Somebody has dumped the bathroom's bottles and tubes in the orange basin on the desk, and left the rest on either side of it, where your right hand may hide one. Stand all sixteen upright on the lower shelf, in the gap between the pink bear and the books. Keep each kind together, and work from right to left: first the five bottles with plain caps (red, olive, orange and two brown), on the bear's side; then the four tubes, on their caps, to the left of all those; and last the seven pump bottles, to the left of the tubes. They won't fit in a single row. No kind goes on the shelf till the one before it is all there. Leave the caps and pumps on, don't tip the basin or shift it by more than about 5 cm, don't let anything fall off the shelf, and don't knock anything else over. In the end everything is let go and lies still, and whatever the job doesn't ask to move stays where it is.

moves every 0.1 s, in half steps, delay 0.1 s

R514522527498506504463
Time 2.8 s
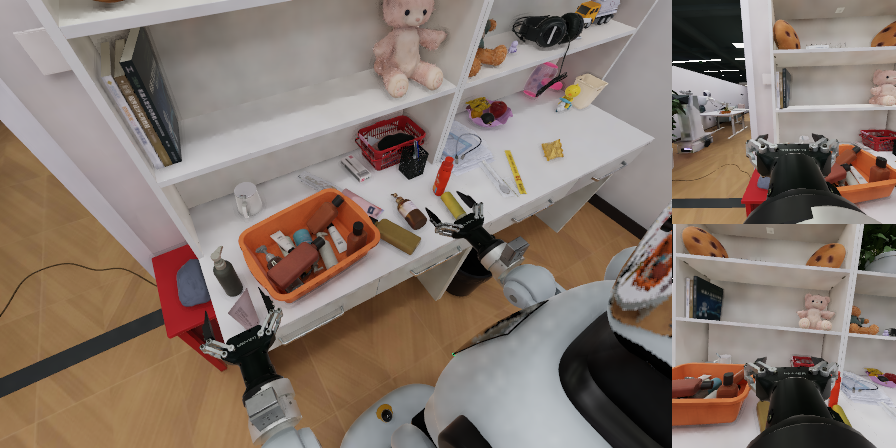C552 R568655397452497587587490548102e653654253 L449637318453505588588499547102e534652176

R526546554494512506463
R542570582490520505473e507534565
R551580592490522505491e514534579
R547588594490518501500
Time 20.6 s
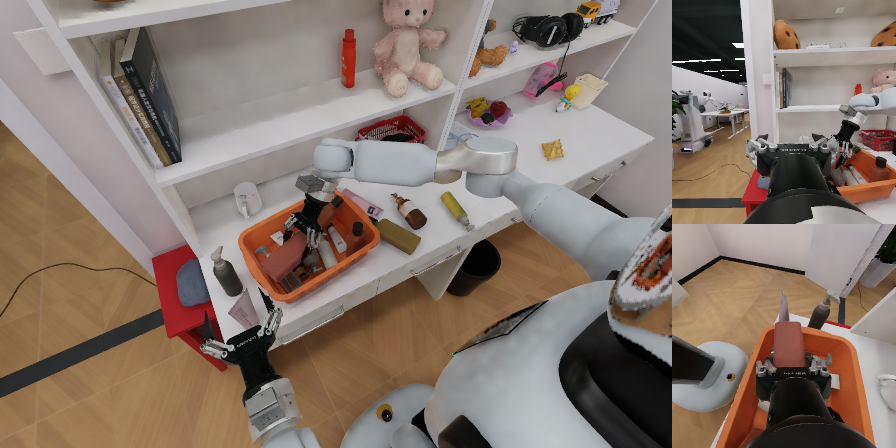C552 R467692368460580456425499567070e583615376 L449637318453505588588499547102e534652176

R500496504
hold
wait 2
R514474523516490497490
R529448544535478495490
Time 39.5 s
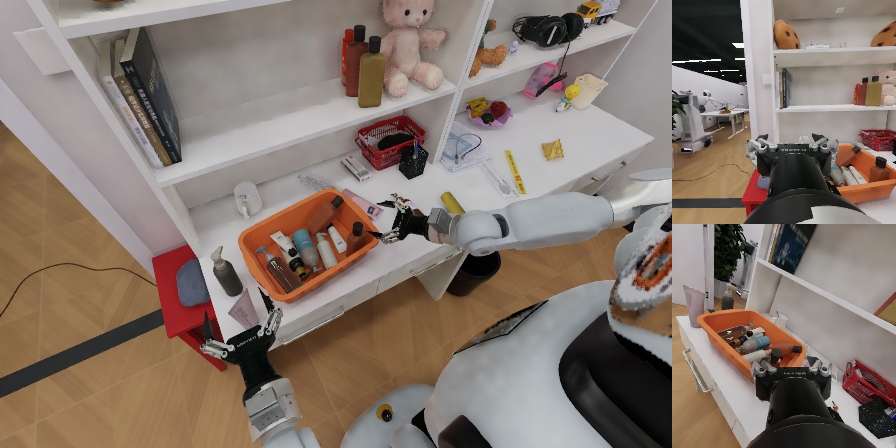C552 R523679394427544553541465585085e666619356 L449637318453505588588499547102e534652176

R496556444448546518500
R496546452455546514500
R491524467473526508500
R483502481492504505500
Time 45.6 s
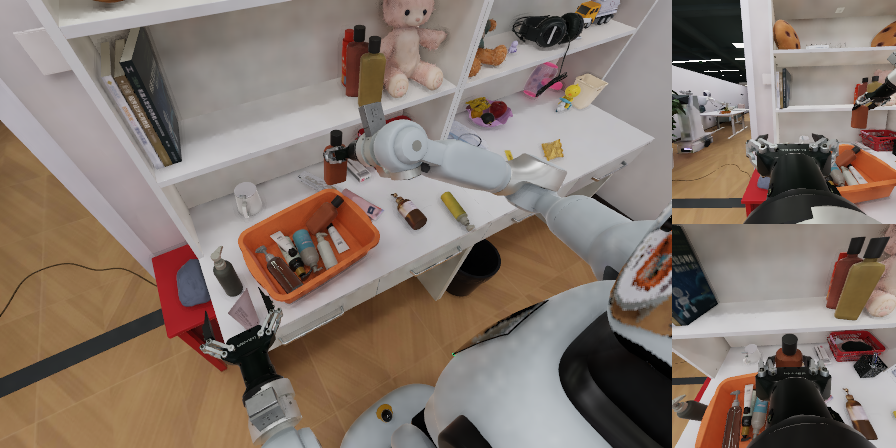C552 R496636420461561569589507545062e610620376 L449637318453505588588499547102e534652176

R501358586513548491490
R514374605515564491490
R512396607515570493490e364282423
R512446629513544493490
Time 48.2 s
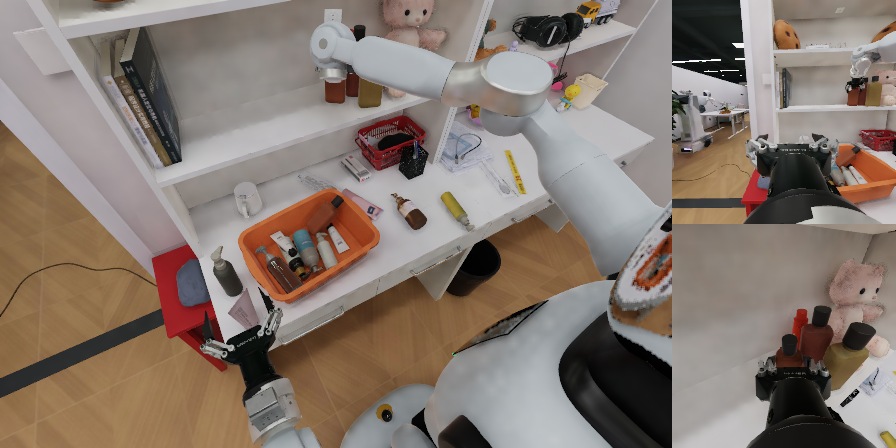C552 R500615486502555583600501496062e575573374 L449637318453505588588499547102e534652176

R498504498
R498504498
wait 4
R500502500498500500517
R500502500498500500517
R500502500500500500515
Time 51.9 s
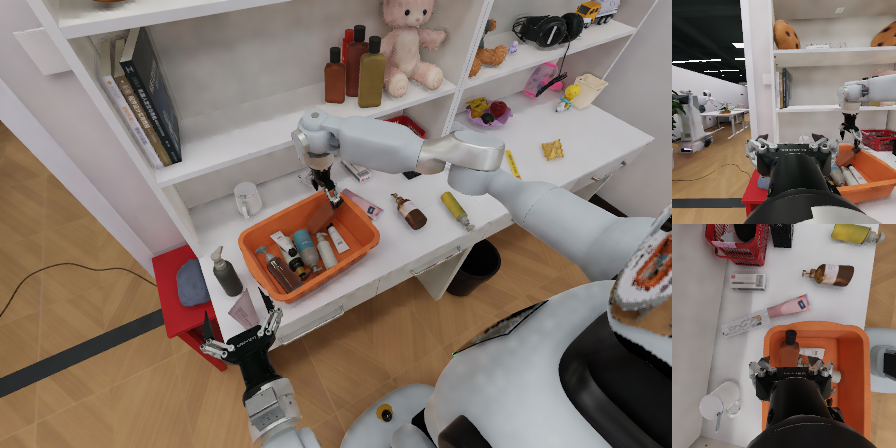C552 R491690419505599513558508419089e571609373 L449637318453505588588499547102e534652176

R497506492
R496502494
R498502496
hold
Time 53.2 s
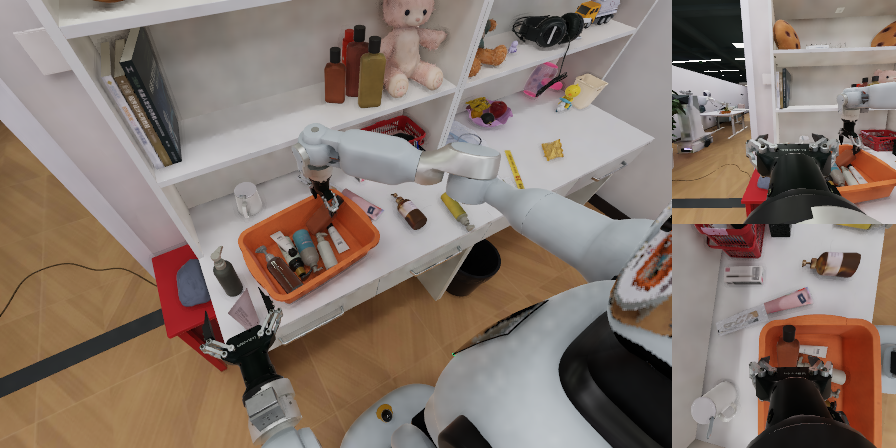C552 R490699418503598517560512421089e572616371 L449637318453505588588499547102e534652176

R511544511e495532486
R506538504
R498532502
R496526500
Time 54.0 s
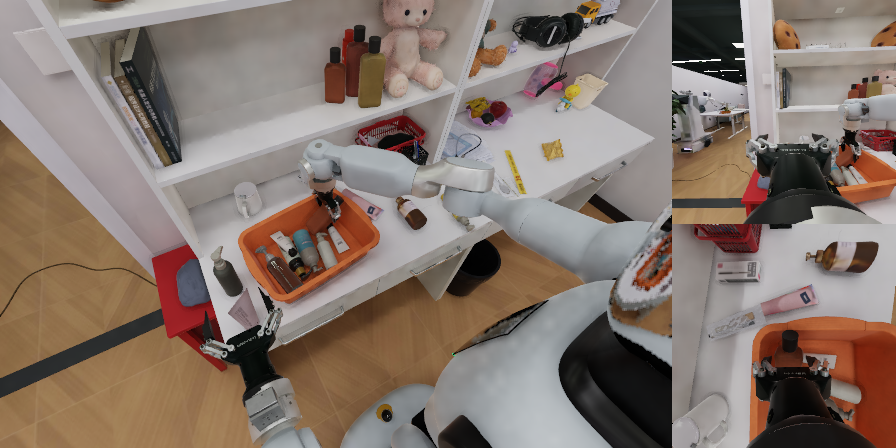C552 R492710422504598519559512421071e571622368 L449637318453505588588499547102e534652176

R494500496500500500460
R494500496500498500460
R494500496500498500460
R496482498
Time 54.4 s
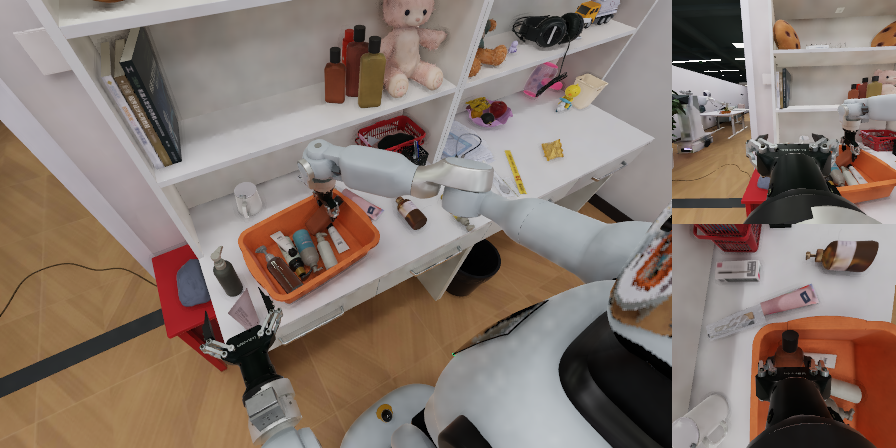C552 R492711421504598518559512421063e570622368 L449637318453505588588499547102e534652176

R498466498
R498448504
R505440512
R511430517
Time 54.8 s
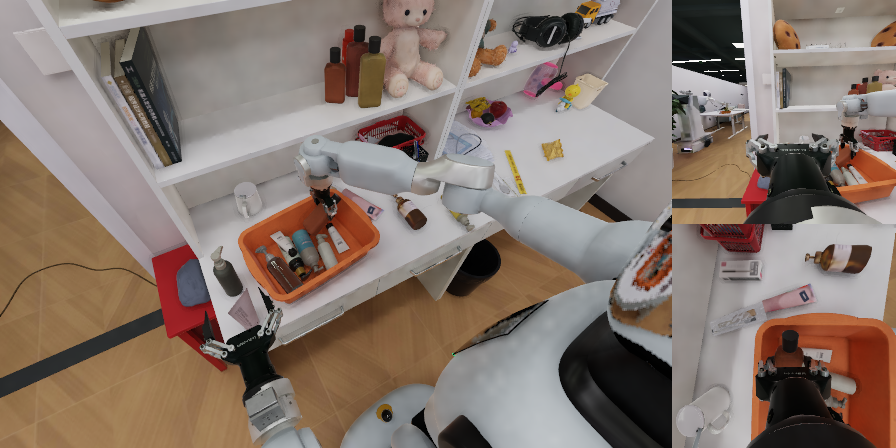C552 R490704419504598518561512421063e570620369 L449637318453505588588499547102e534652176

R509422515
R507446515
R507478513
R511498511
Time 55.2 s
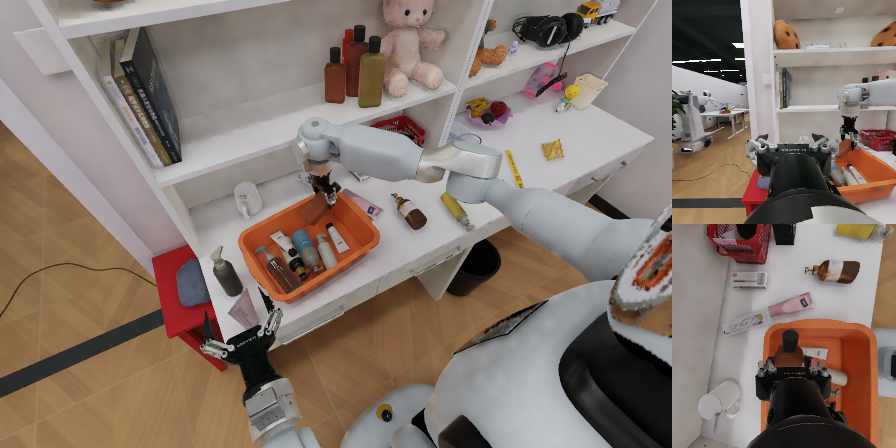C552 R490693420504598518561512421063e572615372 L449637318453505588588499547102e534652176

R513500511
R513500511
R511500511
R508500507
R504500502
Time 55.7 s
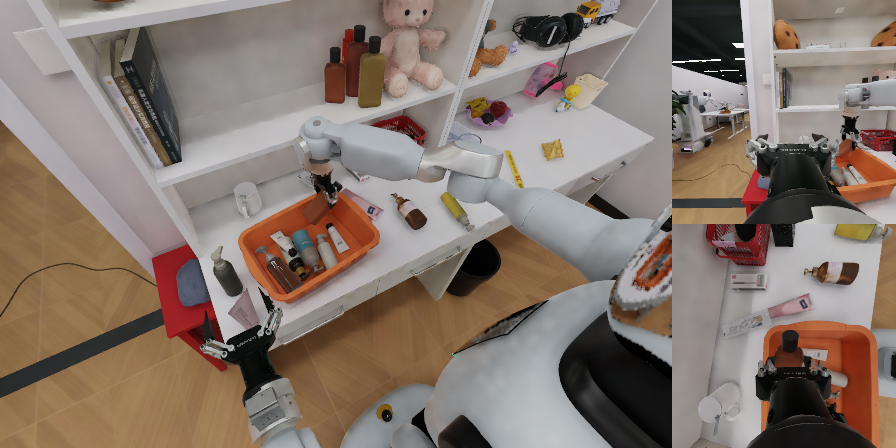C552 R491693421504598518560512421063e572615372 L449637318453505588588499547102e534652176

R504500502
hold
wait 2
R496488502506482504490
R490476503513464507490
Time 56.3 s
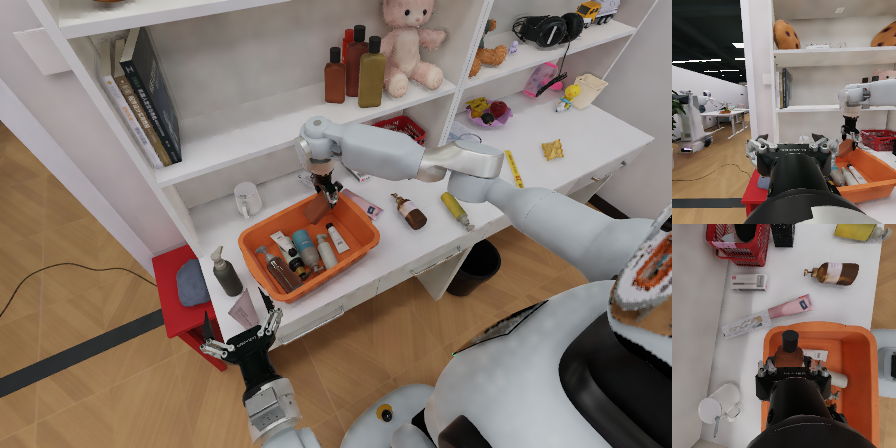C552 R491693421503598519562513422063e574615373 L449637318453505588588499547102e534652176

R487454509523450508490
R485436509530442506490
R491404513536442499490
R494378520543448491490
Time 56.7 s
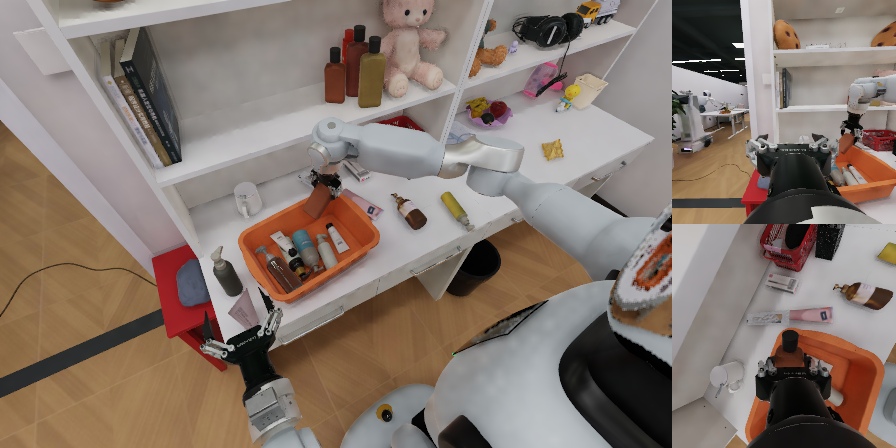C552 R490683424491594534583526451063e585613377 L449637318453505588588499547102e534652176

R498364520541456487490
R507364517537462485490e528410520
R515362519535468483490e527404516
R518360522537472483490
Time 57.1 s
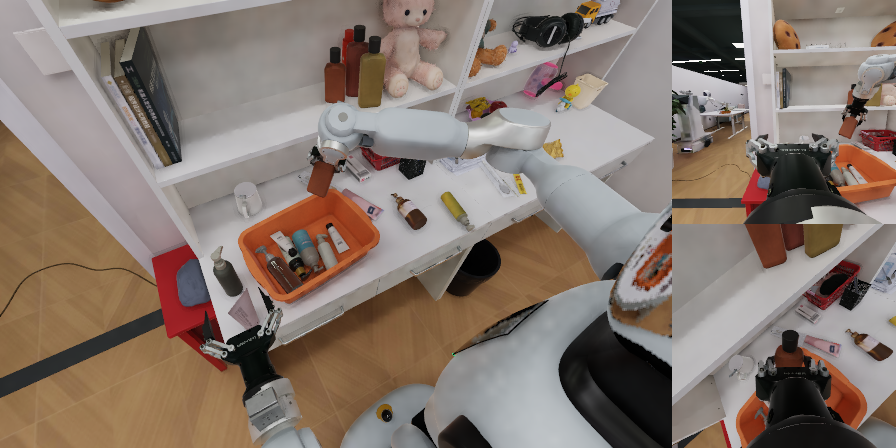C552 R491658428486583555596525486063e592599381 L449637318453505588588499547102e534652176

R523362520535478483490
R529368518534480481490
R532368527536484481490e525396494
R537370535536490481490e523382486
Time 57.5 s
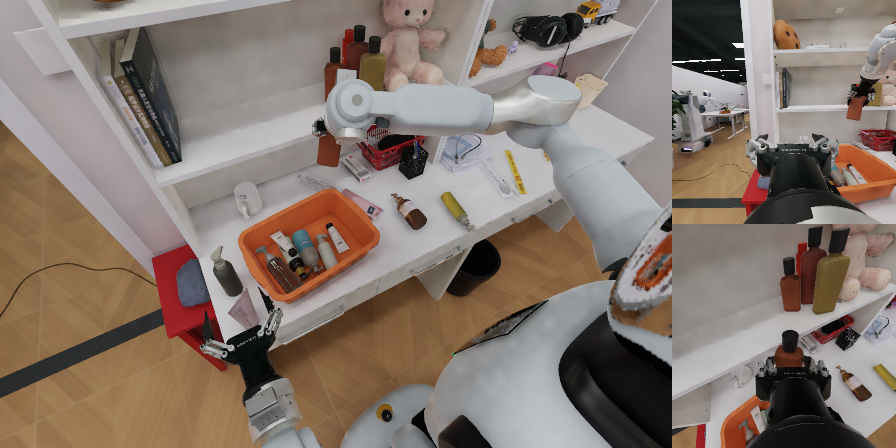C552 R497632433487569571599512506063e597583382 L449637318453505588588499547102e534652176

R543394564525510482490
R545418588515530485490
R524462604509522493490e458444477
R500484606506506498490
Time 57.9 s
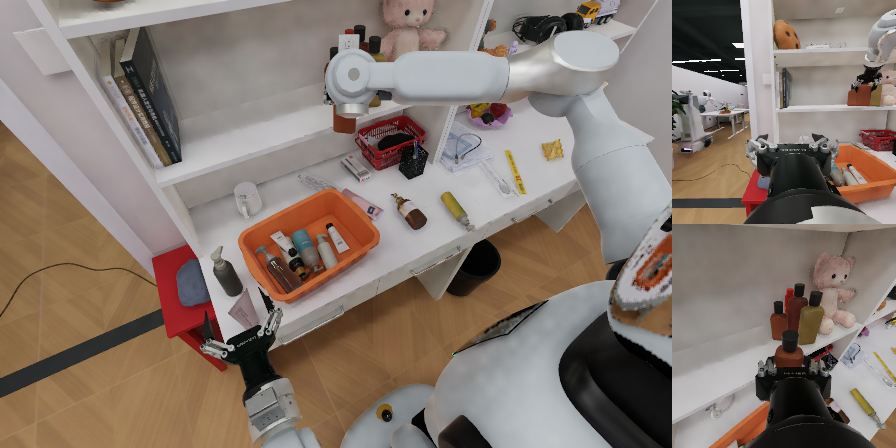C552 R506614447501559580600500499063e596566379 L449637318453505588588499547102e534652176

R505506593
R498506576
R492506556
R494508548
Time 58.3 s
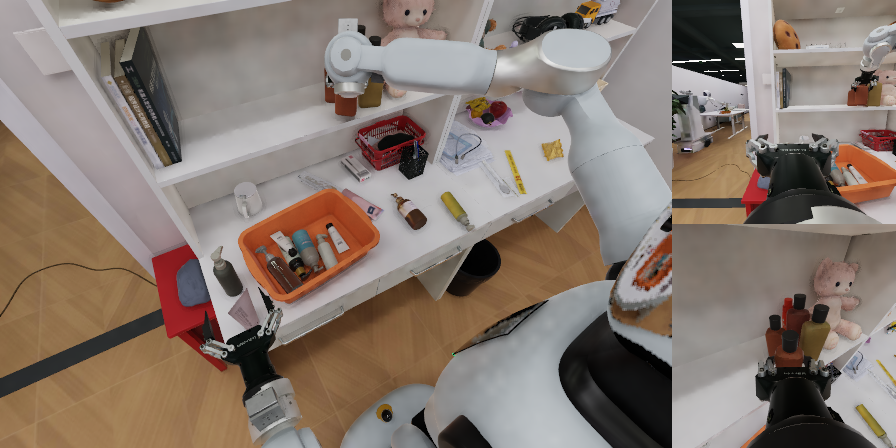C552 R508615465503559581600500497063e593565378 L449637318453505588588499547102e534652176

R493514534
R490516523
R487516509e486498497
R488514499e488494495
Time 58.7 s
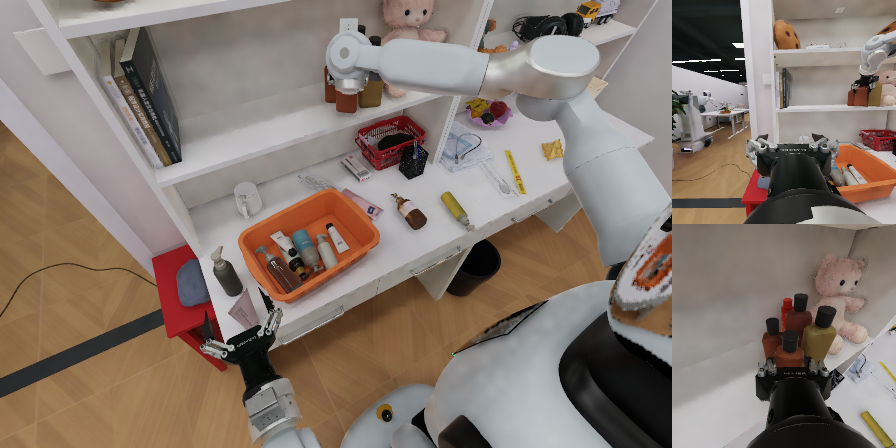C552 R508618472503559581600500496063e591567378 L449637318453505588588499547102e534652176

R488506495
R488508495
R487506493
R487506493
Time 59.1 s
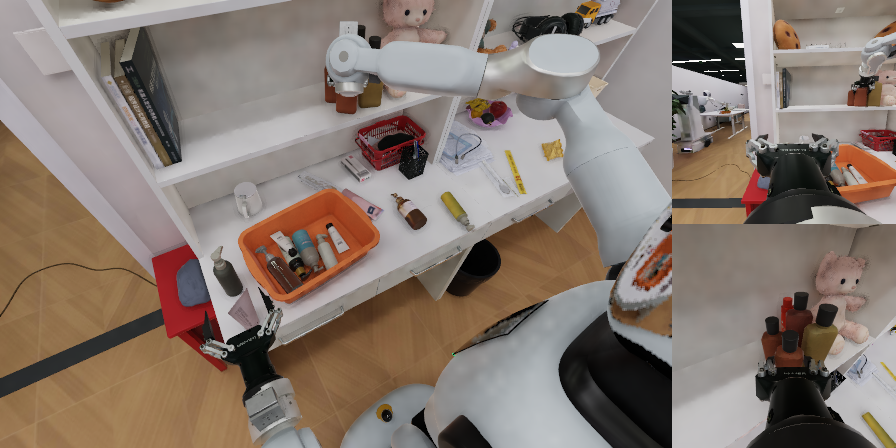C552 R508619472503558581600500496063e591567378 L449637318453505588588499547102e534652176

R487506493
R487506493
R487506493
R491506493
R494506496
R496506496
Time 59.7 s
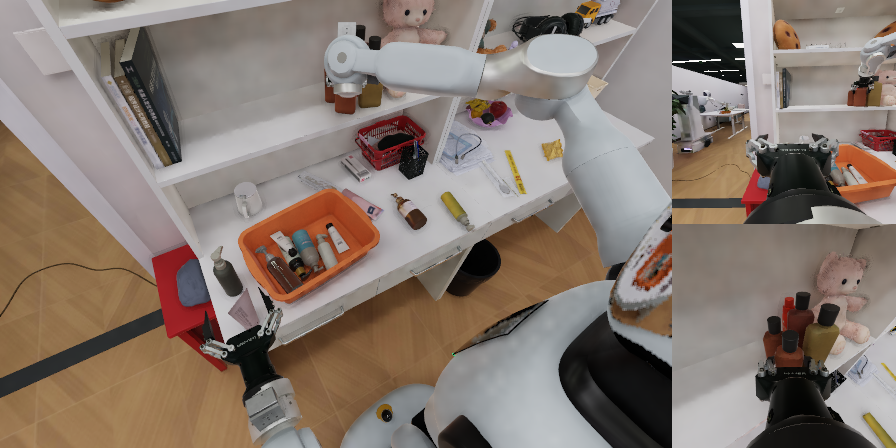C552 R507618472503558582600500497063e590567378 L449637318453505588588499547102e534652176

R496504496
R496504496500498500517
R496504498500498500517
R498504498500500500515
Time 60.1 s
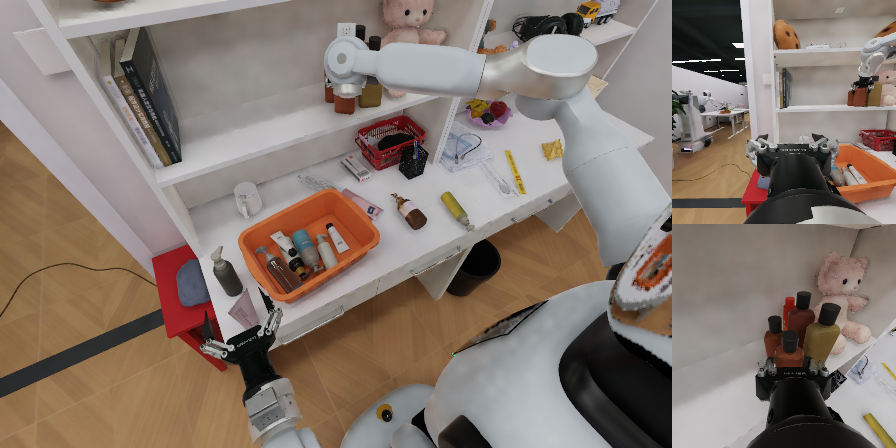C552 R507619472503558582600500497064e590567378 L449637318453505588588499547102e534652176

R506492504502502500505
R504490504
R502492504
R502494504
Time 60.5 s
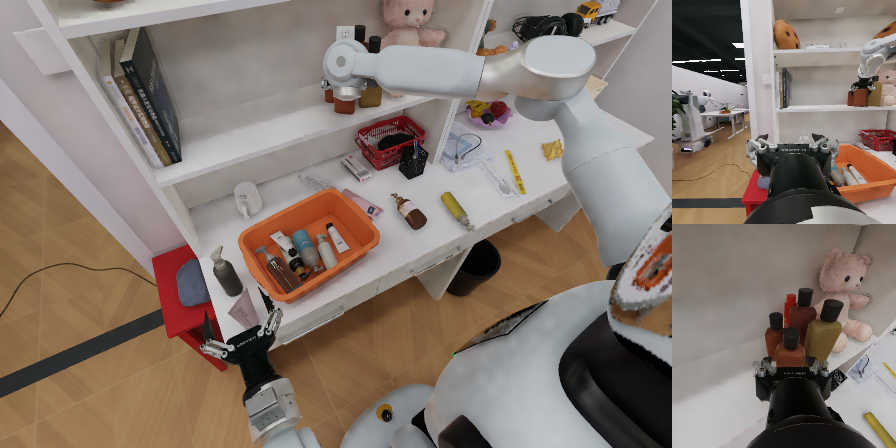C552 R506620471502558581600500498079e590567378 L449637318453505588588499547102e534652176

R502494476 L493530517508516497460
R498494448 L485560535519530493460
R496494419 L463610535517538491469e391516503
R503492408 L461632535515544489488e370522518
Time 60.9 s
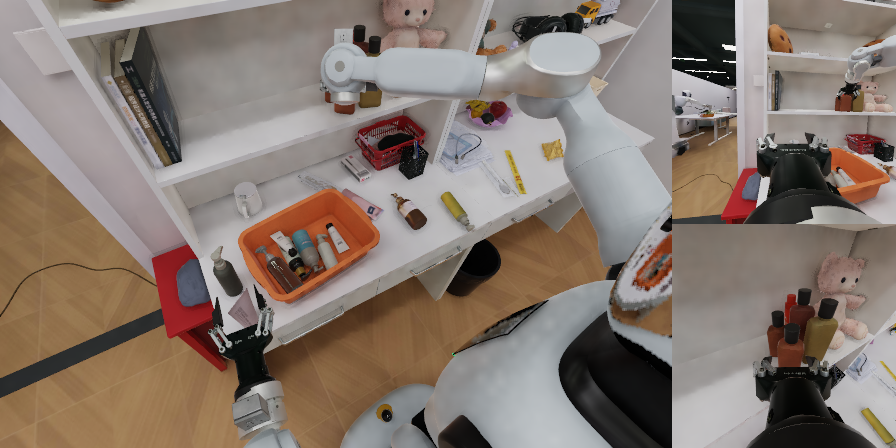C552 R506619464503557582600499497079e592565378 L449642323468496595595493532069e526654177

R512510405498488506500 L454650524509544489500
R519530407497476510500 L450654518505544490500
R561568445502476504500 L448656504496544498500
R583594470504478498500e616520509 L446656492492542503500
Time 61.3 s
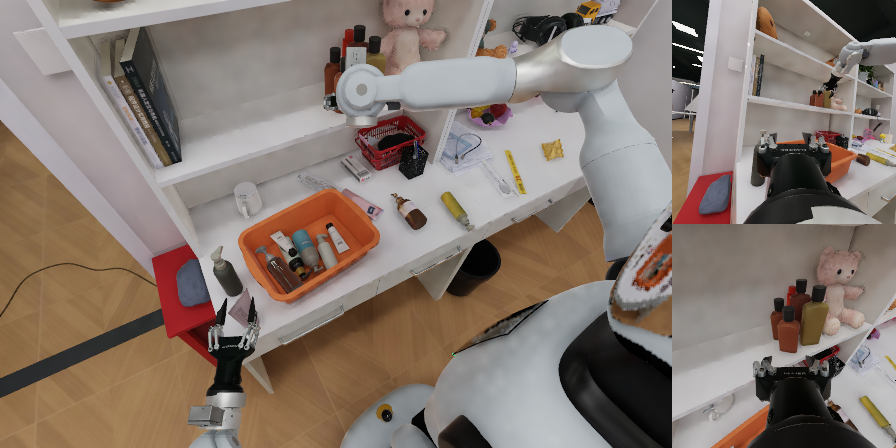C552 R507622447492557582600504507079e603564379 L444667329503489599599487496062e499659185

R607616486502486494500e610528505 L446646472485542509500
R611610489502490494500 L447640460479542514500
R611606489502494496500 L447612454480536521500
R615606489502496498500 L457592455482530521500
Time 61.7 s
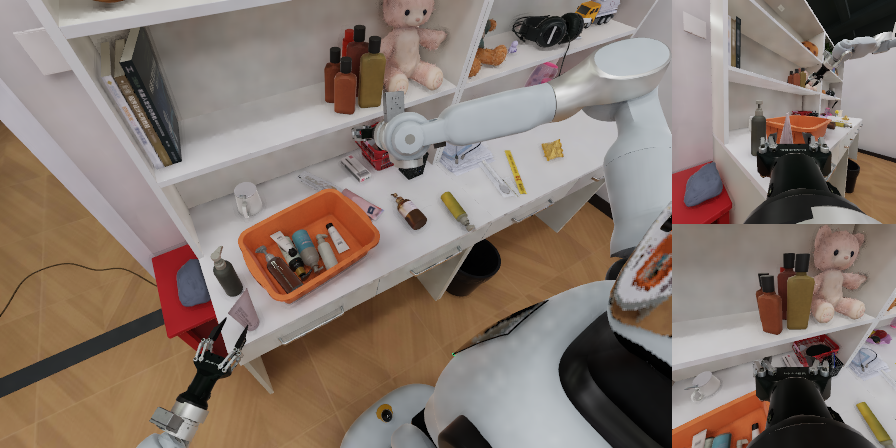C552 R525640444484553583598501518079e624569379 L437693324536499593593495464062e475659201

R609598487504494498500 L474552472487516511500e441472531
R606590484504494500500 L485518491494502502500e466474501
R567558487e559536485 L500508496
R533528493e527522494 L502504498
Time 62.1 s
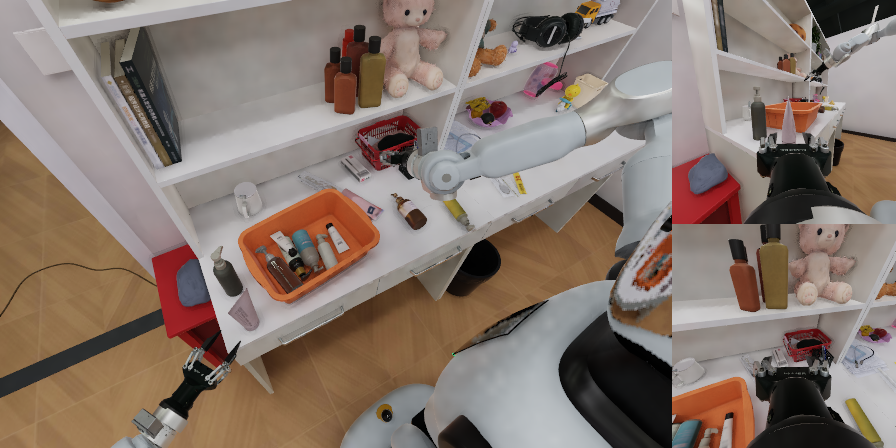C552 R544657442480549585597500523079e639576377 L433701320545508589589499455062e465655208

R504500498
R506500500
R508504501
R508502501
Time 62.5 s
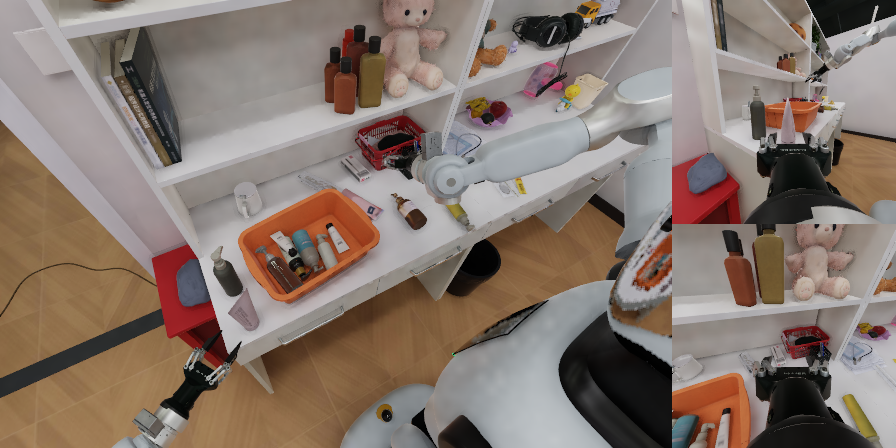C552 R545658442480550584597500523079e642578376 L433702319545508589589498455062e464654208

R506502502
hold
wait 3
L508504521
L519506542
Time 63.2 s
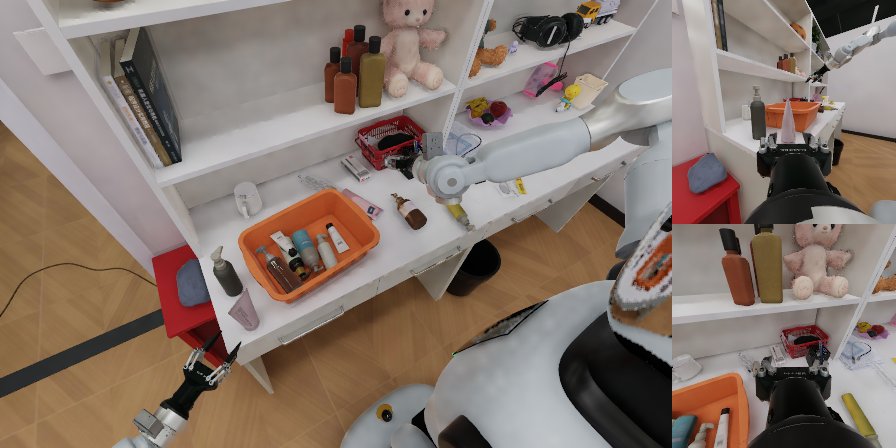C552 R546659442480550584597500522079e643579376 L433702319545508589589498455062e464654208

L526504552
L526500548e493500515
L521498540e489496511
L521500534
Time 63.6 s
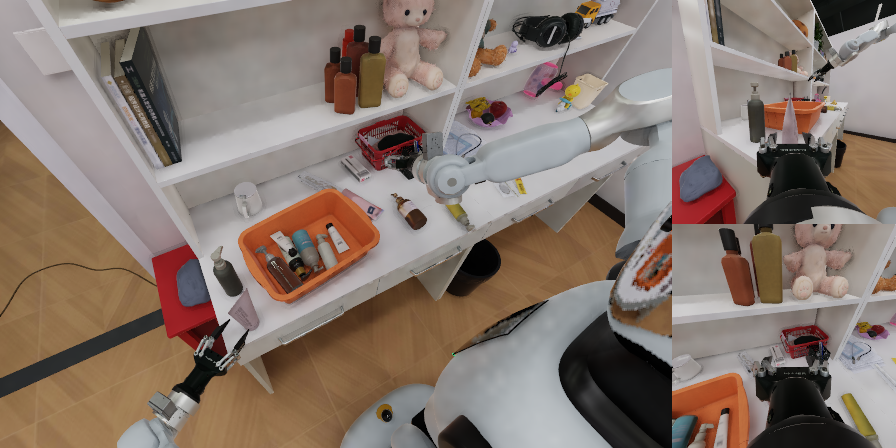C552 R546659442480550584597500522079e643579376 L436703328544508589590498456062e465656211

L518498531
L520500532
L516500527
L514498525e491496511
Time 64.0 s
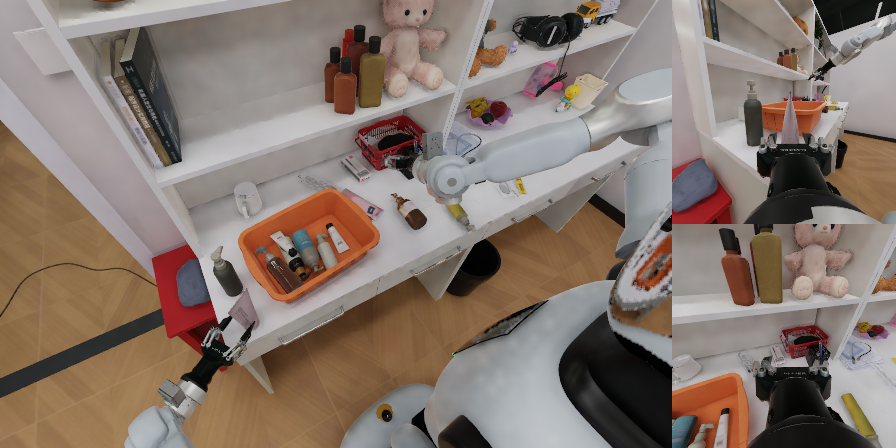C552 R546659442480550584597500522079e643579376 L440704334544509589590498456062e464656212

L511498515502502500460e492494505
L506498504502502500460
L500498502500500500460
L500500502500500500460
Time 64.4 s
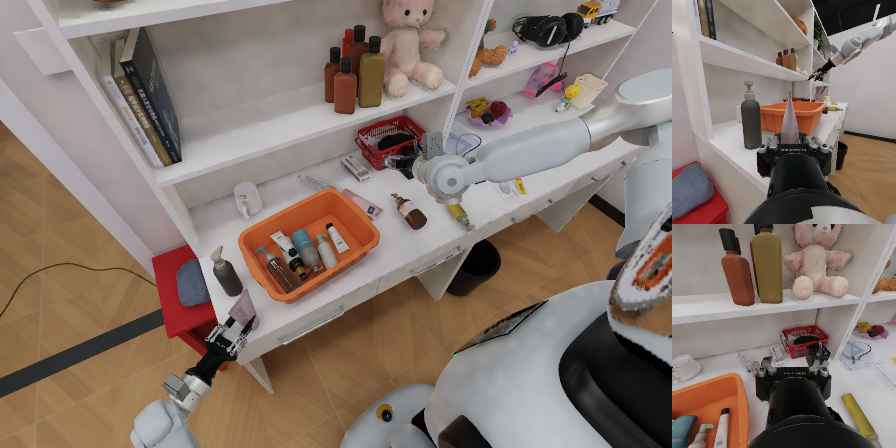C552 R546659442480550584597500522079e643579376 L441704336545508589589499455041e463656214

L502500502500502500460
L502500500500502500460
L502480502
L502462502
